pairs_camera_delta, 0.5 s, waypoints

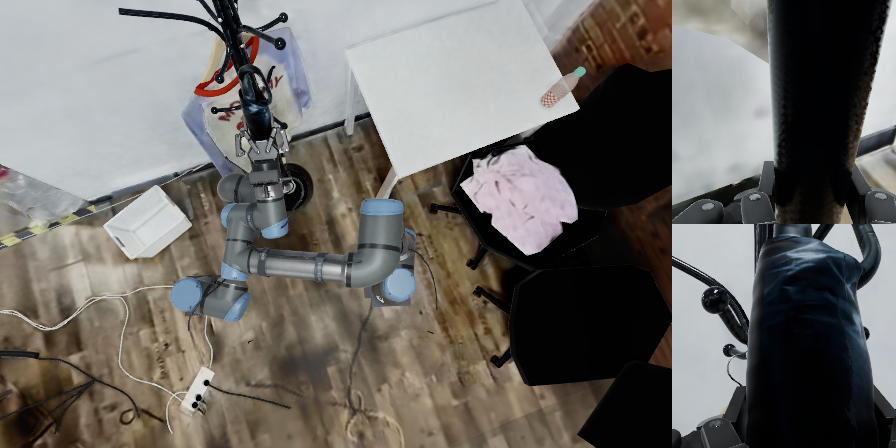R -201 -278 946, -10 -96 -27, 99 -12 5, 64. L -278 -290 1849, 8 -83 56, 99 10 0, 40. Camera 2160, 2 -20 -98

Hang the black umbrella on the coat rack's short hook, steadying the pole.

R: position x=-97 y=-2 z=+3 rotation rx=-0.5 ry=+0.3 rz=+1.8 grip=-40 | L: grip=-40
